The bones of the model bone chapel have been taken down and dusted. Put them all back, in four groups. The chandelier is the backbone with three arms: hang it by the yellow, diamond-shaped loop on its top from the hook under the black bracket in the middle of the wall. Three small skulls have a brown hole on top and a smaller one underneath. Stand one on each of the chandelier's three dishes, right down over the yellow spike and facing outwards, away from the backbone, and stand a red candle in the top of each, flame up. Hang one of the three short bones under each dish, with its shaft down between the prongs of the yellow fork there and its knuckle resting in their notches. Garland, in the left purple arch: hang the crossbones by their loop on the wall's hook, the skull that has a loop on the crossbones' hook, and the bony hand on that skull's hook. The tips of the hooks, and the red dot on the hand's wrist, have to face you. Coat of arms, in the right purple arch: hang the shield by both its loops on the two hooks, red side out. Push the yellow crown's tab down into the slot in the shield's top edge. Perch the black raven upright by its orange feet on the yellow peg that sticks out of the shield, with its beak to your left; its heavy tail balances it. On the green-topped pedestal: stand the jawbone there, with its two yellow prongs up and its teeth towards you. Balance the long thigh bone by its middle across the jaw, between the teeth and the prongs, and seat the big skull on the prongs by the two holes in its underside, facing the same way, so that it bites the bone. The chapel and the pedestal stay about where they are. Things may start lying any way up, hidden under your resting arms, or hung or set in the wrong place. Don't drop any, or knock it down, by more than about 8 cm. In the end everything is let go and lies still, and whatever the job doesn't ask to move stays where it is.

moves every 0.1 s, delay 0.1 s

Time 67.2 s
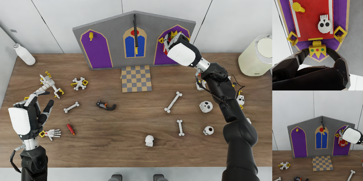C566 R538648379504499600401487504039e585653279 L418653312559531575490411544026e408692206

R500508500
R500508500
R501509500
R500510500e493510498
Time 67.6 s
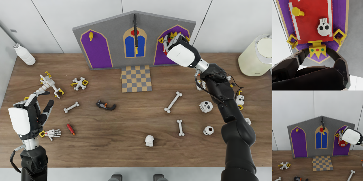C566 R538649379504498600401486504039e583654280 L418653312559531575490411544026e408692206

R500509500e493510498
R499506500
R499503499
R499502499
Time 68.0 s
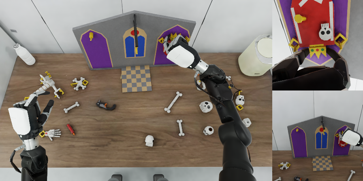C566 R538651380504498600401487504039e582656279 L418653312559531575490411544026e408692206

R499502499
R499502499
hold
hold
hold
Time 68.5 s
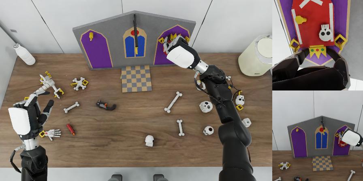C566 R538652379504499600401487504039e582656279 L418653312559531575490411544026e408692206

hold
R500501500500501500517 L507509502495503503489
R499501500500501500517 L514518504490505506489
R500497492499501500515 L520527505486507508500
R501493483499500500505 L522530505484507509500
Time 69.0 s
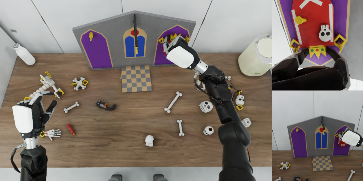C566 R538652379506500600401487506042e583657278 L421660313560542568498416554023e406690206

R502492485 L515518503490505507500
R504492482 L516518502491505507500
R505490478500501501500e517511481 L519523502488506509500e498499508
R505491481e513510484 L516518502490505506500e502502507
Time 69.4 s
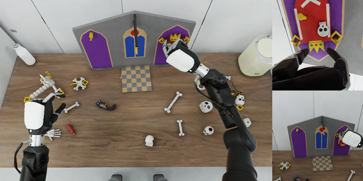C566 R537650372504501600401487504042e588660273 L428670314559560554511427568022e403689207

R511493480498501508500 L516516502492505506500
R516495477495501514500 L519521503490505508500
R515496481497501512500 L518519502491505506500
R516500483496501511500 L519518503491505507500
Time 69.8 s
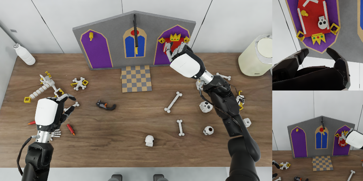C566 R540647364504504600403475505042e592665266 L434678315557571542521438575022e403689211

R517500482494501515500 L520522504489505510500e508505519
R515499485496501511500 L518517504491505507500e512507517
R515502484496501511500 L521514507492504506500
R516502482494500515500 L523520509489504509500
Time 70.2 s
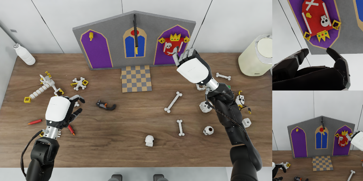C566 R544647358502512599409460507042e594669260 L439685316548582530532452581022e404690217

R513501486495500511500 L521514507491504507500
R514502485495501512500 L524513510491504507500e519506529
R516501480493500516500 L525517513488503510500e527508537
R519501476493500518500 L531517514485503509500
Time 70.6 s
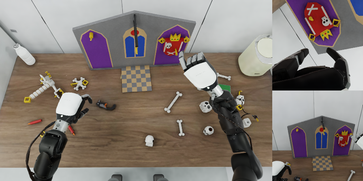C566 R549647352498519598419443509042e595674253 L446694318537592513541471587022e409691227

R518504476492500518500 L532512514486502508500
R519504476492500518500 L525506512489501507500e528500539
R518503476492500518500 L521503509490501505500e528500532
R519503476492501518500 L515499506495500502500
